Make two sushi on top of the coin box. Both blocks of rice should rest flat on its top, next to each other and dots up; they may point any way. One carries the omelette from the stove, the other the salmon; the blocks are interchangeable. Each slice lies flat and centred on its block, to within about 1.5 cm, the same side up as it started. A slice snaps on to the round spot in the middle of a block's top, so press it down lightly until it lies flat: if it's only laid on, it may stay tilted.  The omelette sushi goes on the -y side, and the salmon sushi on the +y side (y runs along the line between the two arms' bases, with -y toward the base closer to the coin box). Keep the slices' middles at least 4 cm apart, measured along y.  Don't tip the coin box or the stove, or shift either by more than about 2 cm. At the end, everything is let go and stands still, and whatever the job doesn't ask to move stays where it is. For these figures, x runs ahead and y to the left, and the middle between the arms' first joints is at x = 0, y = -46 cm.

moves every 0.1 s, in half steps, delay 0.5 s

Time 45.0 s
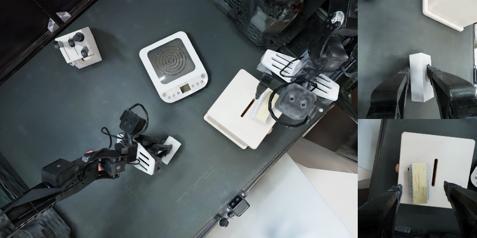C582 R547631277479589460413501550058 L488669257570566525569445453026

R428490504463512520500 L501448504503500494500
R428490504462512521500 L499428504504500496500
R428490504463512523500 L494416506513494496500
R428492504465514524500 L492412506520488494500
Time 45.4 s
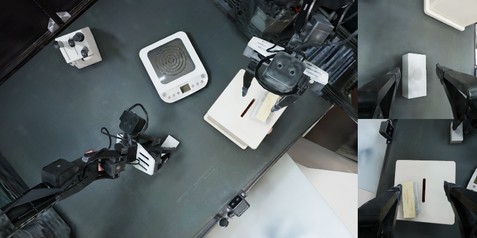C582 R536624277471575440417511554058 L488669256570567525569445454054

R428492504468514527500 L483418497517476500500
R428492504469514528500 L476428485514470506500
R429494506472514531500 L463444477506466511500
R428494507473516533500 L458460478503468511500
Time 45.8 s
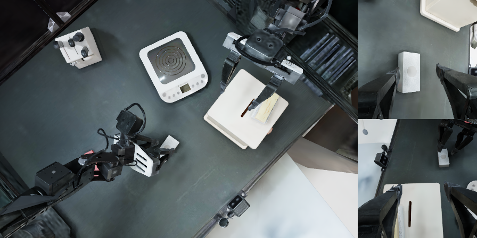C582 R522622278457552426419514557058 L486661256570567527570445455055

R453496507482510521500 L466476477493476510500
R453498507485510521500 L462486473483476511500
R445498507482514527500 L453490468479472513500
R435496509480516534500 L449494463475472514500
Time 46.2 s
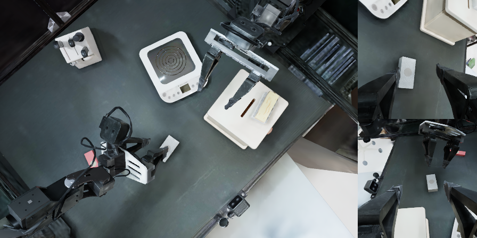C582 R511620278445531422421512561058 L482651256562566543578451462055

R434494510480518537500 L448494465475472514500
R446494511485516530500 L449494466473474513500
R458494509489512523500 L453494468472476511500
R476492504493506513500 L453496468470478510500
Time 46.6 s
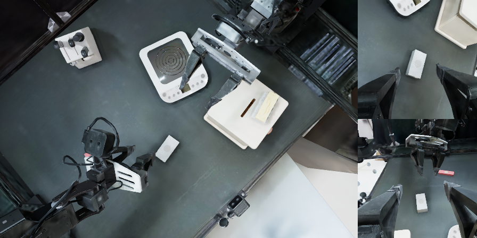C582 R500619279436509424424507565058 L472649252544575549589460481055

R486490503496504507500 L450496470469478509500
R494492500 L449498475467476507500
R494492500 L448498476467474507500
R496490499 L450504479469476506500
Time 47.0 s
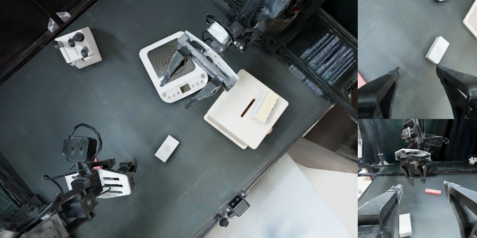C582 R492620280430492429429500570058 L461650246529586543595468501055

R494490500 L456508482472478506500
R494490500 L472506489480484503500
R494492500 L480512494482486504500
R496492499 L487518499483488506500
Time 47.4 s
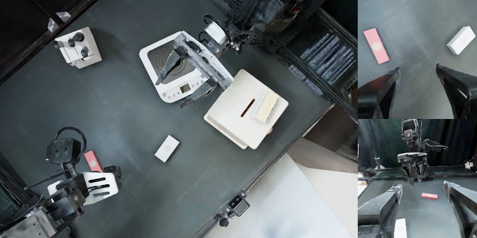C582 R490619280429488431430499572058 L450652239515595528596479520055

R497492500 L489520503483490506500
R497492500 L493516504487492504500
R496492501 L499510507490494501500
R497492500 L503508508493496501500
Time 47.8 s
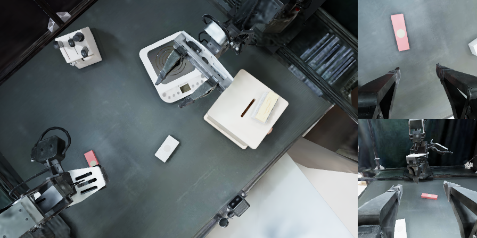C582 R490619280429488431430499572058 L442653235508599514593488535055

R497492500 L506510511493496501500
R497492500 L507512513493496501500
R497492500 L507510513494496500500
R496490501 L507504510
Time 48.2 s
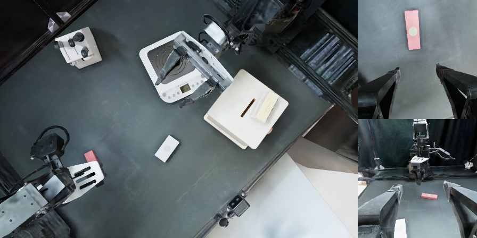C582 R490619280429488431431499572058 L438657234502600504591496542055

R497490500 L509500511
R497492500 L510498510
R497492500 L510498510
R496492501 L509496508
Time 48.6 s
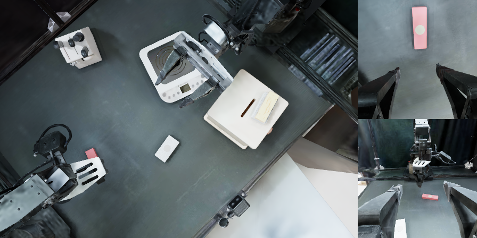C582 R490619280429488431431499572058 L438660234499600499590501544055

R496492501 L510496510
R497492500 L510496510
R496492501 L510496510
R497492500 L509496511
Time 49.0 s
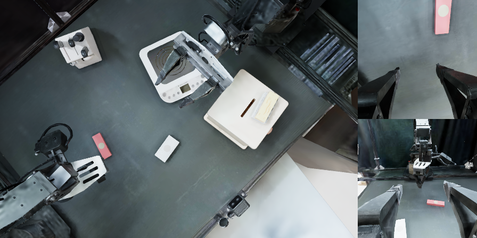C582 R490619280429488431431499572058 L438660234499600498589502545055

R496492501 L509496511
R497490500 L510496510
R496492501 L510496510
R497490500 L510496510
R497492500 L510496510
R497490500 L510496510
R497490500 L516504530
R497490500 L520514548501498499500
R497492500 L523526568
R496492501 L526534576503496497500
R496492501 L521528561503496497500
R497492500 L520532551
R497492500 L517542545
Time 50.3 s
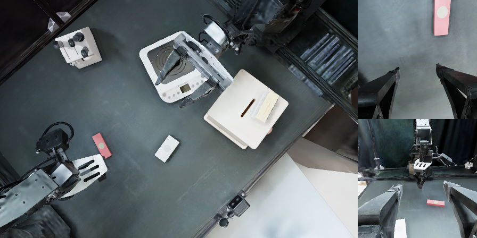C582 R490619280429488431431499572058 L438661236498600497589503545055

R497492500 L513544535
R496492501 L510540524
R496492501 L509528517
R497490500 L506520511
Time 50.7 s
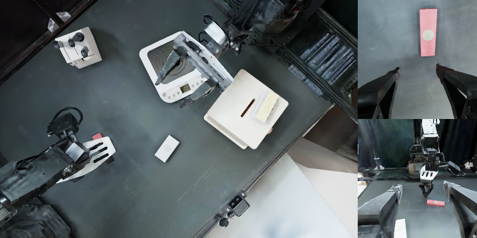C582 R490619280429488431431499572058 L441667245498600497588503547055

R497492500 L503510506500500497460
R497492500 L501504504500500497460
R497492500 L500502503500500497460
R497492500 L501502504500500497476
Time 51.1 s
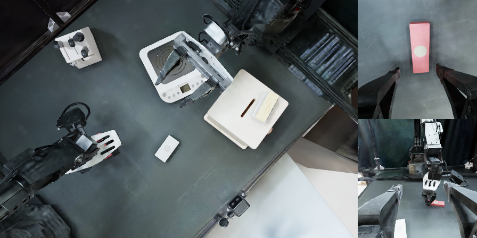C582 R490619280429488431431499572058 L442675249498600498588503547055

R496492501 L501502504501500499476
R496492501 L501502504501500499476
R497492500 L501480504
R497492500 L501458504
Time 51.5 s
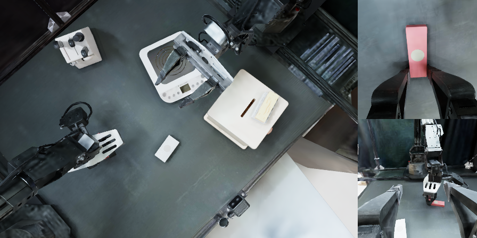C582 R490619280429488431431499572058 L443676250499600498589502546024

R497492500 L504444507508502491490
R497492500 L509440514520504483490
R496492501 L510442513528510477490
R497492500 L507446510534512474490
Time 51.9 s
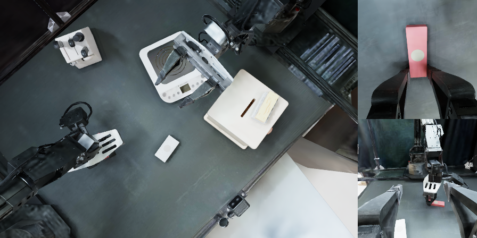C582 R490619280429488431431499572058 L442676249499600497589502546024

R497492500 L509446511538514473490
R497492500 L511448511540516474490
R497492500 L514448511540518474490
R497492500 L517450511538518476490
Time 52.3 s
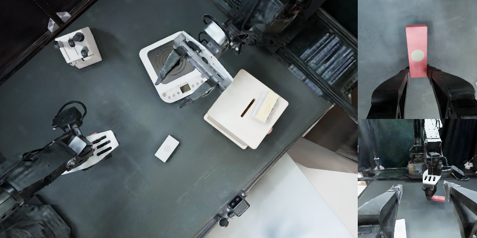C582 R490619280429488431431499572058 L442669249503600503590496544024

R496492501 L523450511540520477490
R497492500 L525448511540520480490
R497492500 L531448511540522480490
R497492500 L535448513541524481490
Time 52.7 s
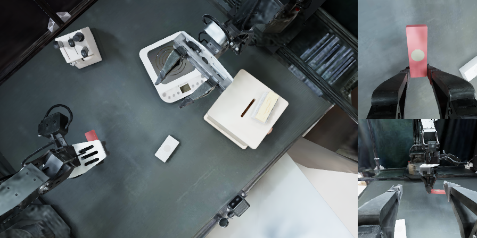C582 R490619280429488431431499572058 L443659251520595525591473531024

R497492500 L537450514541522484490
R497492500 L540450514541522484490
R499492499 L541454513541524487490
R497494500 L542454514541524487490
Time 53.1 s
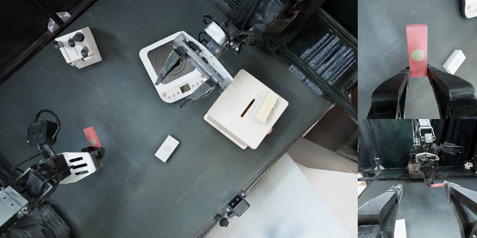C582 R490619280429488431431499572058 L446651253535584542589457513024

R499494501 L545456514542524489490
R499496501 L545456514544524490490
R500496500 L545458514545522491490
R499496501 L545460514544520493490
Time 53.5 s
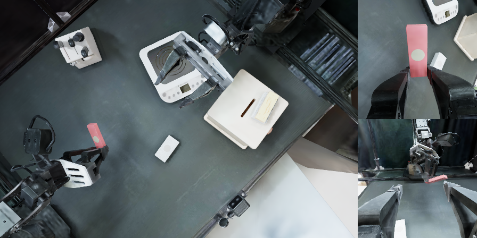C582 R489619280429488431431499572058 L451644255547569555585449491024

R499496501 L545462514544516493490
R499496501 L545462517544514493490
R499496501 L545464517544514493490
R499496501 L544464521545512494490
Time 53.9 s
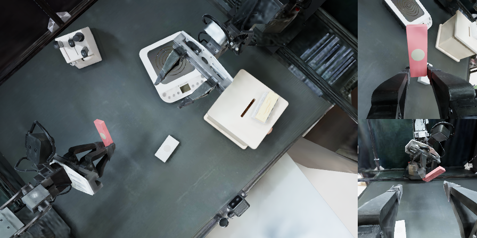C582 R489619280429488431431499572058 L458637257559551563580450465024

L542468520547512496490
R499496501 L544466521548510497490
R500496500 L547468524548508497490
R499496501 L545468525547506496490
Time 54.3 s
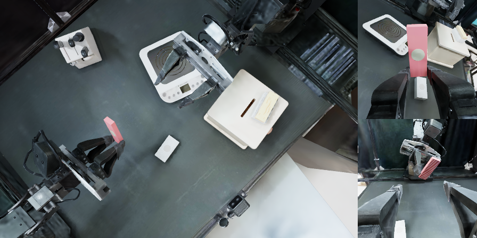C582 R489619280429488431431499572058 L464631260566534567575458448024

R499496501 L534472520533502496490
L528476520530500496490
L528480520528500497490
L526480520527498496490
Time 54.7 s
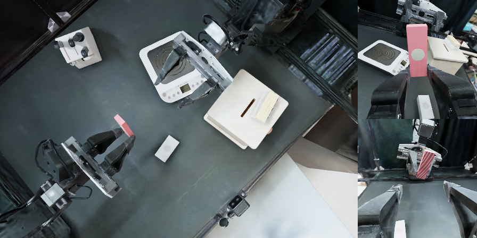C582 R489619280429488431431499572058 L472627264571514569570476432024

L521480518524498496490
L516484513517498494490
L514484511514498494490
L516484513514498497490
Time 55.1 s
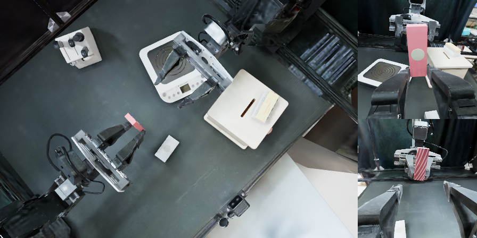C582 R489619280429488431431499572058 L477625267572501569569489428024

L517484514514498497490
L517484514514498497490
L513486510510500496490
L509486506507500496490
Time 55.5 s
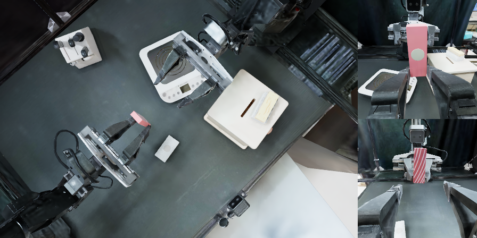C582 R489619280428487431431499572058 L479625269572495569569495428024

L506486506507498496490
L503486506504498496490
L503486506504498496490
L503484503504498496490
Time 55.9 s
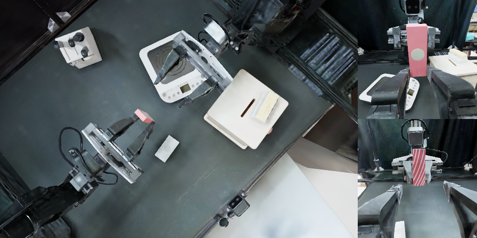C582 R489618280428487431431499572058 L481624270572491569569499428024

L503484503504500496490
L504484501504500496490
L504486504506498497490
L501484504504498496490
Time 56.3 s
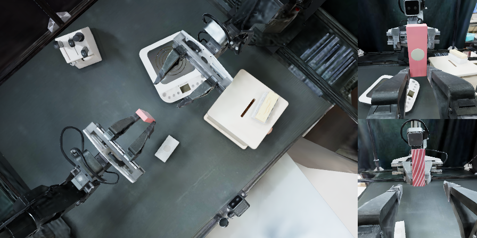C582 R489618280428487431431499572058 L481624271572491569569499428024

L501484504504498496490
L504486504504500496490
L503484503504500496490
L501484504504498496490
L503484503504498496490
L501484507504498496490
L503484503504498496490
L501484504504498496490
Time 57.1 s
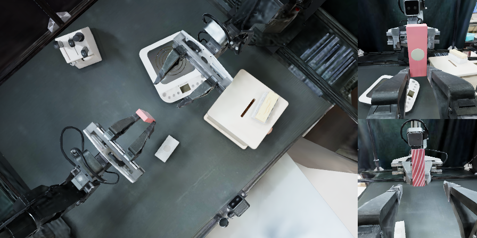C582 R489618280428487431431499572058 L481624270572491569569500428024

R489496486 L503486506
R479490473 L504486504
R472486463499500501500 L503484503504498496490
R470488462 L501484504504498496490
